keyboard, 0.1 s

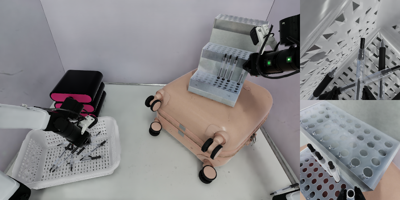R 340 301 533, -14 58 80, 98 -1 18, 9. L -266 639 466, 19 92 34, 83 3 -55, 30. Camera 685, 1 65 76, 100 -2 0

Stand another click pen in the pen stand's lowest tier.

R> w1 x9 L> s1
